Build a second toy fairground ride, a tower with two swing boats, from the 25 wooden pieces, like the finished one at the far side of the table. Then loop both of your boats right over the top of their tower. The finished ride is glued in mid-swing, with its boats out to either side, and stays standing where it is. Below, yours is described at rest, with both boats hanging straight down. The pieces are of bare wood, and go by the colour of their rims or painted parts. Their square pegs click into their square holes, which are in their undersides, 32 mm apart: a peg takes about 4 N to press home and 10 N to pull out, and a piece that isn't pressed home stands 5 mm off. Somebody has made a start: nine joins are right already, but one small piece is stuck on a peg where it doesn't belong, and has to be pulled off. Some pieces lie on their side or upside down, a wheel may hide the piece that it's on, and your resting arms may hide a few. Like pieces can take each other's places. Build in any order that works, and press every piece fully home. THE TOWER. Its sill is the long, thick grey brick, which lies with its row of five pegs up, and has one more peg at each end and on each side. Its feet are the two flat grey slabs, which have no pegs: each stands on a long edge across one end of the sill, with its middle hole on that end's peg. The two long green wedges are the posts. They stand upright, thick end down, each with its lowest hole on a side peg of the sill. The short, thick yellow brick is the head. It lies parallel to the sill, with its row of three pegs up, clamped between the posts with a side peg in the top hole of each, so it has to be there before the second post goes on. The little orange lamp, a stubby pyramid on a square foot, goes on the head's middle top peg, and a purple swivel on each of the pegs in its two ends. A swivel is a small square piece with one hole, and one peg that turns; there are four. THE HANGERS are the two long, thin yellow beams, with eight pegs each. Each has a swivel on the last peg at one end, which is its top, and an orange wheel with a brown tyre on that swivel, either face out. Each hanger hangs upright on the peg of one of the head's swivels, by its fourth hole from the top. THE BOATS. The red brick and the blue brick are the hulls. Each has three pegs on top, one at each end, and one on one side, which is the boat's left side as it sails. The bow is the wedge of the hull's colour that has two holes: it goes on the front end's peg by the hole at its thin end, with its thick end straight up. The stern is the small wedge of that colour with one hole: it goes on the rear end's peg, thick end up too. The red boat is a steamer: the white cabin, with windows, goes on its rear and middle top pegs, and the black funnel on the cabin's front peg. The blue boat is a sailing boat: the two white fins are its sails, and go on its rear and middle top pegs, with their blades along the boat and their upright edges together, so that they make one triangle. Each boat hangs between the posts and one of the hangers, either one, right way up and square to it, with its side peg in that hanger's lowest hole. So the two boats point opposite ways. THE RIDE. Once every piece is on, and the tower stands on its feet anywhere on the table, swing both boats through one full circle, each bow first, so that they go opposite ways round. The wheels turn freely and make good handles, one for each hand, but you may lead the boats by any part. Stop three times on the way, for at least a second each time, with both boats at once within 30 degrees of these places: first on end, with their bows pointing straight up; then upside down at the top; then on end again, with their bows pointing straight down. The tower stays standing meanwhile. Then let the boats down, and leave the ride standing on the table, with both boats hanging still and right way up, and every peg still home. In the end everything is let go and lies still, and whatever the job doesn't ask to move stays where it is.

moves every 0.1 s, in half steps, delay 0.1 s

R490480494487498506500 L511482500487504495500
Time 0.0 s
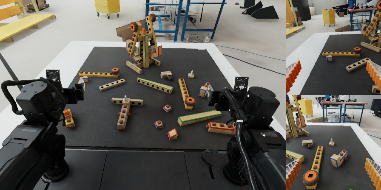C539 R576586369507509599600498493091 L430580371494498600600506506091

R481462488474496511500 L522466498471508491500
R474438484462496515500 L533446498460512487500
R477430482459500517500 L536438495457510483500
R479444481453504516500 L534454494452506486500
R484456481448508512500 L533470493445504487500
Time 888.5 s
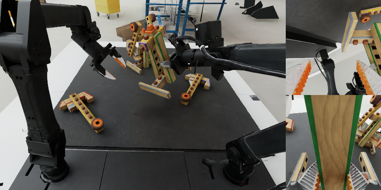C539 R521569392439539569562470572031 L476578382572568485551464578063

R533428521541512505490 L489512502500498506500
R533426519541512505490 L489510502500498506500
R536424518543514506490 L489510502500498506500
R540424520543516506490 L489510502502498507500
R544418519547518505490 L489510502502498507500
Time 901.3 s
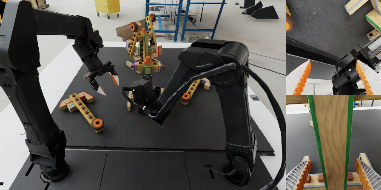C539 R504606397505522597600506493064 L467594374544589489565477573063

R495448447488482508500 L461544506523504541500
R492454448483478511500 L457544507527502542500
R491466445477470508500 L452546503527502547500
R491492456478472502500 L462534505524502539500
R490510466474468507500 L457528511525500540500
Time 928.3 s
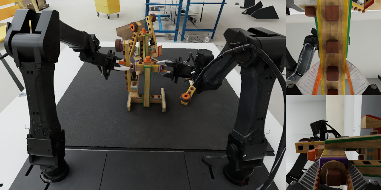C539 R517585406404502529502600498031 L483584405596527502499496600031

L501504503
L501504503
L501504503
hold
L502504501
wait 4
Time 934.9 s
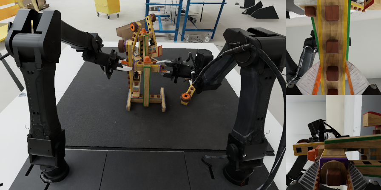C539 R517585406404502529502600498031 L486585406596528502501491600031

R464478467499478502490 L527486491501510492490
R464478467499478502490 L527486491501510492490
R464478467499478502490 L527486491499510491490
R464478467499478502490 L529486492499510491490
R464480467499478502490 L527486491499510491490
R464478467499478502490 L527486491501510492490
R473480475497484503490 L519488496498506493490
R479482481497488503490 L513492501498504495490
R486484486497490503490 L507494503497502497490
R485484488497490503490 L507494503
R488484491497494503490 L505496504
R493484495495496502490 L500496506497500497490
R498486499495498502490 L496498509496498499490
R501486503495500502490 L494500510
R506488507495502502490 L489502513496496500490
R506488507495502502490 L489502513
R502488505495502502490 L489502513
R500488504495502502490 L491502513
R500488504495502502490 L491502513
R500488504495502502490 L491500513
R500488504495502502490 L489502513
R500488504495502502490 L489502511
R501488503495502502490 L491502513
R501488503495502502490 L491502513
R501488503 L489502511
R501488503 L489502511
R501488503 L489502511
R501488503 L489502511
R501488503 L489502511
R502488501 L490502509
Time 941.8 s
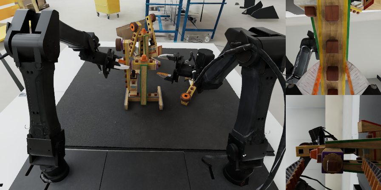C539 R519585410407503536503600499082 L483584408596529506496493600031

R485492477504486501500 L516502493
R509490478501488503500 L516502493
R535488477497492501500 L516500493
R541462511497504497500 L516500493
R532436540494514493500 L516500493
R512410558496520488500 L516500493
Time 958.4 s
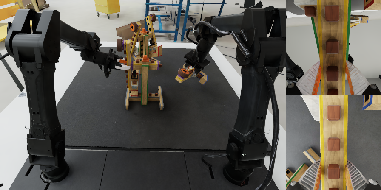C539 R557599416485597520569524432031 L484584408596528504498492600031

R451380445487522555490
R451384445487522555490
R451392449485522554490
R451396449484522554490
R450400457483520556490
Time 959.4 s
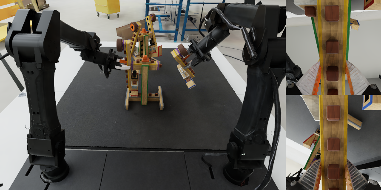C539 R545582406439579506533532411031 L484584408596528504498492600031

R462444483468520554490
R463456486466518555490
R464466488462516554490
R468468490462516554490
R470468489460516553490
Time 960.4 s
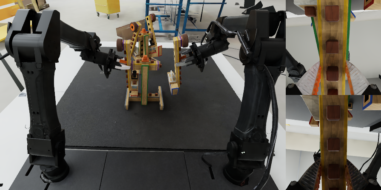C539 R538581406411545500504507400031 L484584408596528504498492600031

R472484496486508531490
R473478498490506526490
R476476495493504525490
R474474494493502523490
R471474491493502523490
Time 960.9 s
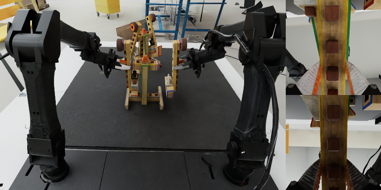C539 R536585408408538502498501400031 L484584408596528504498492600031

R470476489491500522490
R473474487491500522490
R476464489494500521490
R481464488495500519490
R482462486495500519490
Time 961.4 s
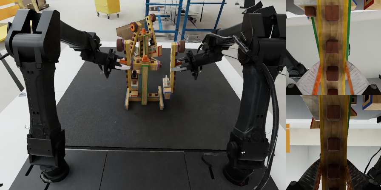C539 R534588408407536503497499400031 L484584408596528504498492600031

R482460485495498519490
R483460483495498519490
R483458483495498518490
R483458483495498518490
R483458483495498518490
R483458483495498518490
R483460483495498518490
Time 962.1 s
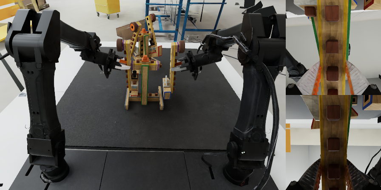C539 R534588409407536503497499400031 L484584408596528504498492600031

R485462483495498518490
R490464488497498514490
R494466489499500513490
R494468489500500511490
R494468489498500510490
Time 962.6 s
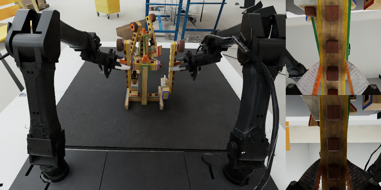C539 R533587408405532502497497400031 L484584408596528504498492600031

R495466492501500509490
R494464493503500510490
R494464493503500510490
R494464493503500510490
R494464493503500510490
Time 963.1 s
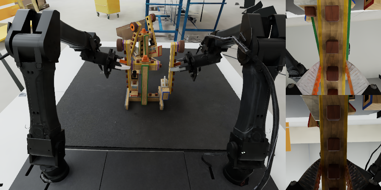C539 R533587407405532501497495400031 L484584408596528504498492600031

R494464493503498510490
R494464493505498510490
R494464493505498510490
R494464493505498510490
R494466493503498508490
R494466493503500508490
R494466493503500508490
R494466493505498508490
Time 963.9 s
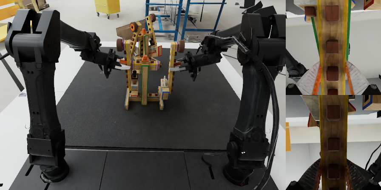C539 R533587407405532501497495400031 L484584408596528504498492600031

R495466492505498508490
R495466492505498508490
R495466492505498508490
R495466492503498508490
R495466492503498508490
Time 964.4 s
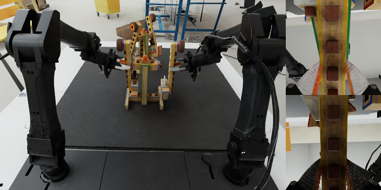C539 R533587408405532502497495400031 L484584408596528504498492600031

R495466492505498508490
R495466492505498508490
R495466492503498508490
R495466492503498508490
R495466492505498508490
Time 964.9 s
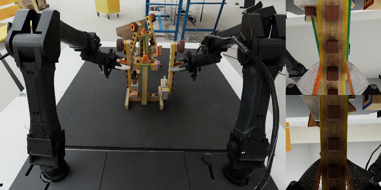C539 R533587408405532502497495400031 L484584408596528504498492600031

R495466492505498508490
R495466492505498508490
R495466492505498508490
R495466492503498508490
R495468492503498508490
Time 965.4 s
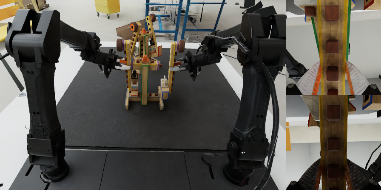C539 R533587407405531501497495400031 L484584408596528504498492600031

R497470492504500506490
R496472494
R498474495
R498480495
R497486497
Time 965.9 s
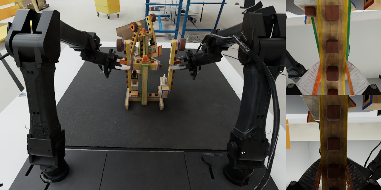C539 R533585407405530502497497400031 L484584408596528504498492600031

R497486497
R497486497
R497486497
R497486497
R497486497
R497486497
R497488497
R499490497
R500494500
hold
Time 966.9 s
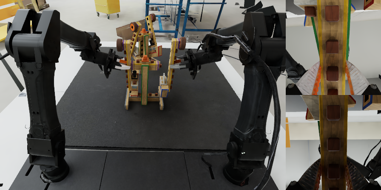C539 R532583406404529502497497400031 L484584408596528504498492600031

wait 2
R495512509500496500490
R490522515499492502490
R490522515499492502490
R487526512497494501490
R486526503494496500490
R481522504494498500490
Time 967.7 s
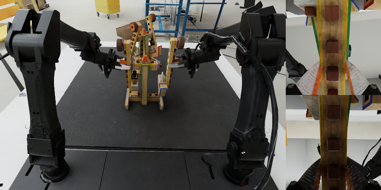C539 R530583408404528500500500400031 L484584408596528504498492600031

R479522505
R481522505
R483518506
R488512508
R488506508
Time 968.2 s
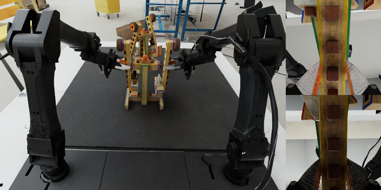C539 R526585407404528498501497400031 L484584408596528504498492600031

R486504508
R487502506
R492500505
R498498506
R502498505
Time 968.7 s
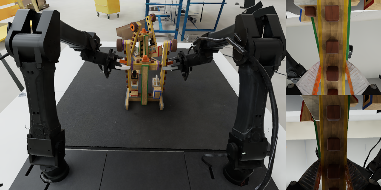C539 R524586408404527497501496400031 L484584408596528504498492600031

R502498505
R502498505
R502498505
R502498505
R502498505
R502498505
R502498505
R502498505
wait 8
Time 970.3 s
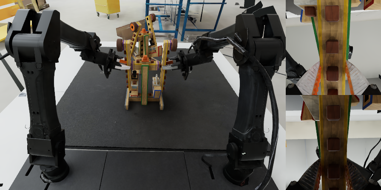C539 R524586408404527498501497400031 L484584408596528504498492600031

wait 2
R501504503500498500490
R502506505
R502506507
R501510503
R500514500
R499516497495498502490
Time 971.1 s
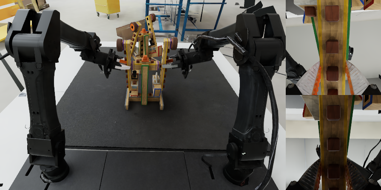C539 R524584409404527499501500400031 L484584408596528504498492600031

R498516499495498502490
R498516499495498502490
R500516500495498502490
R500516500495498502490
R498516499495498502490
R498516499495498502490
R498516499495498502490
R500516500495498502490
R498516499495498502490
R498516499495498502490
R498516499493498502490
R500516500493498502490
R500516500493498502490
R500516500495498502490
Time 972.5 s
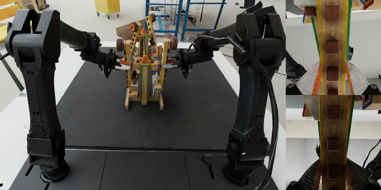C539 R524584409404527498502500400031 L484584408596528504498492600031

R498518499493498502490
R498518499493498502490
R498518499493498502490
R500518500493498502490
R500518500493498502490
R500518500493498502490
R498520499493498502490
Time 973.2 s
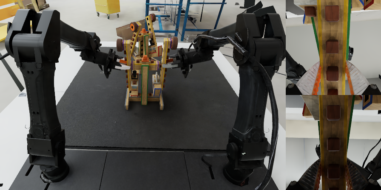C539 R524584409404527498502501400031 L484584408596528504498492600031

R498520499493498502490
R498520499493498502490
R500520500493500502490
R500520500493500502490
R500520500493500502490
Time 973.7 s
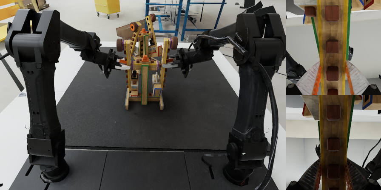C539 R524584409404527498502501400031 L484584408596528504498492600031

R498520499493498502490
R500520500493498502490
R500520500493498502490
R500520500493500502490
R498520499493500502490
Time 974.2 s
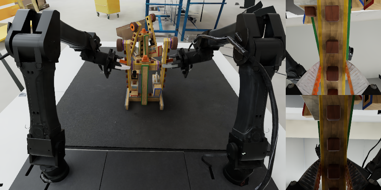C539 R524584409404527498502501400031 L484584408596528504498492600031

R498520499493498502490
R500522500491498501490
R503522503490498503490
R501522503490498503490
R501522503490498503490
R501522498490498503490
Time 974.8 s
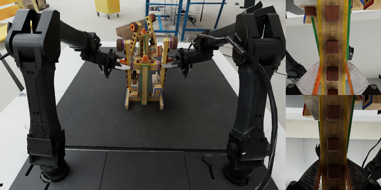C539 R524584409404527498503501400031 L484584408596528504498492600031

R500520500490500503490
R500520500490500503490
R500520500490500503490
R500520500490500503490
R500520500491500501490
R500520500490500503490
R500520500490500503490
R500520500491500501490
R500520500490500503490
R500520500491500501490
R500520500491500501490
R500520500490500503490
R500520500490500503490
R500520500491500501490
R500520500491500501490
R500520500490500503490
R500520500490500503490
R500520500490500503490
R500520500491500501490
R500520500491500501490
R500516500493500502490
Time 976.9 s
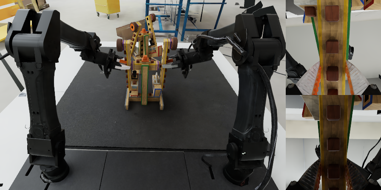C539 R524585409404527497503500400031 L484584408596528504498492600031

R501512498495500502490
R501510498495500502490
R501510498495500502490
R501510498495500502490
R501510498495500502490
R501510498495500502490
R501510498495500502490
R501508498
R501506498
hold
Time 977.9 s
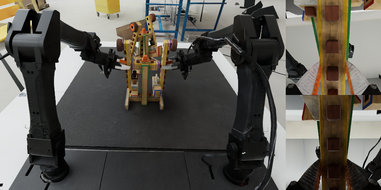C539 R524586409404527497503498400031 L484584408596528504498492600031

hold
hold
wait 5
R494498498499498502490 L503498499
R491498496 L503496499
R485496494499496502490 L505496498501502498490
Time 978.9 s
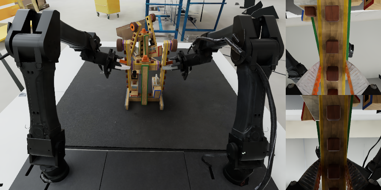C539 R524586409404526497503497400031 L484584408596528504498492600031

R482492491501494503490 L505496498
R485492494 L505496498
R487494495 L505496498
R487494495 L505496498
R487494495 L505496498
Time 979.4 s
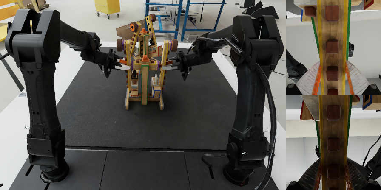C539 R524586409403525496503496400031 L484584408596528504498492600031

R487494495 L505496498
R487494495 L505496498
R487496495 L505496498
R489496496 L505496498
R489496496 L505496498
R489496496 L503496499
R489496496 L503496499
R489496496 L503496499
R489496496 L500496500
R489496496 L500496500
R489496496 L503496499
R489496496 L503496499
R491496496 L500496500
R491496496 L500496500
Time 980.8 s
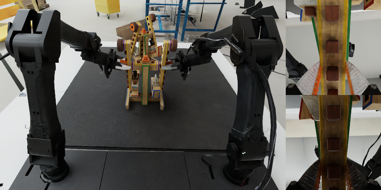C539 R523586408403524496504496400031 L485584408596528504498492600031

R493496497 L500496500
R493496497 L500496500
R493496497 L500496500
R493496497 L500496500
R493496497 L500496500
R493496497 L500496500
R494496498 L500496500
R485492494502496501490 L508498495497502497490
R478488491501494503490 L514498491495504496490
R475486488503492503490 L518498486493506495490
R476486489503494503490 L518498486493506495490
R475482488502492505490 L521500484493508495490
R469480486504492506490 L524500481491508495490
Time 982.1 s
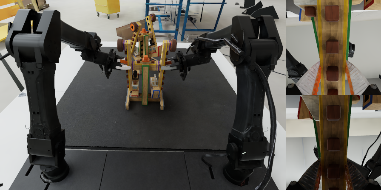C539 R522586408403524495504496400031 L485584408596528504498493600031

R463478484503490508490 L529500479490510492490
R460474482503490508490 L533500476490512492490
R460474480503490508490 L533500474490512492490
R460474480505490508490 L533500476490512492490
R460476480505488508490 L533500476490510492490
R461476479505488508490 L533500476490510492490
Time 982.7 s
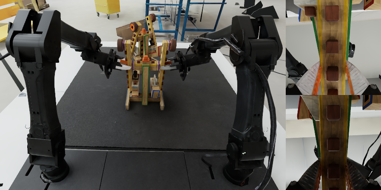C539 R522586408403524495504495400031 L485584408596528504498493600031

R460474480508488507490 L533500476490512492490
R462474481508488507490 L533502474492512493490
R462474481508488507490 L533500476492512493490
R462474481508488507490 L533500476492512493490
R462474481508488507490 L533500476492512493490
R465478484511488500490 L532502478493512495490
R470482489514490491490 L532504478495510496490
R474486490515490484490 L531506480497510497490
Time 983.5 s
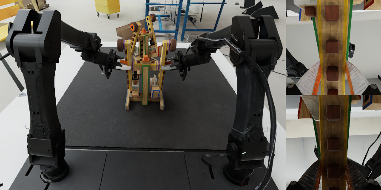C539 R522586408403525495504495400031 L485585407596528503498495600031

R473486492509498488490 L531508482498510499490
R473486492501508492490 L529512481499510502490
R473486492506510502490 L529512481499510502490
R475484493513510511490 L530510484499510502490
R475484497511498515490 L528510483499508502490
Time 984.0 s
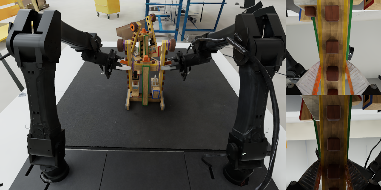C539 R522586408404527499500495400031 L485585407596528503499494600031

R475482497508486518490 L527510485497508501490
R474484494503476508490 L528512483497508501490
R475482493504470501490 L528510483497508501490
R473482485507482498490 L529512481497508503490
R475484475510496497490 L529512479495508502490
